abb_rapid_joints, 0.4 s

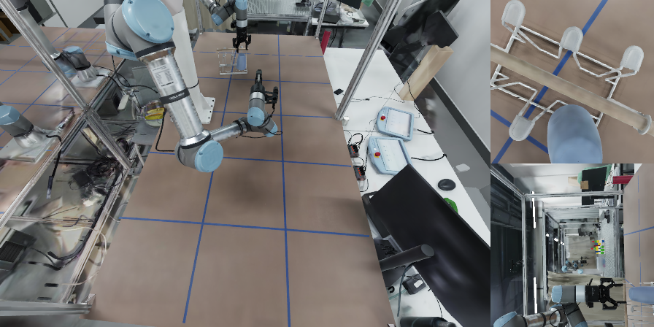R joints 43 -63 81 38 116 121, 430 -127 368, 2 100 7, 0 7 -100, 38. L joints -40 -73 -133 -103 -117 -182, 297 469 192, 1 1 -100, 84 55 1, 74. Camera 419 -1139 1000, -3 58 -82, 100 6 0
T_ROB_R: MoveAbsJ [43.1,-62.8,80.5,37.9,115.7,121.2], vmax, fine, tool0;
T_ROB_R: g_MoveTo 38.3;
T_ROB_L: MoveAbsJ [-40.5,-72.6,-132.7,-103.4,-116.6,-182.1], vmax, fine, tool0;
T_ROB_L: g_MoveTo 74.1;

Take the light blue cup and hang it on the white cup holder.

T_ROB_R: g_MoveTo 37.9;
T_ROB_L: MoveAbsJ [-46.1,-72.9,-140.1,-93.3,-120.1,-176.9], vmax, fine, tool0;
T_ROB_L: g_MoveTo 73.6;
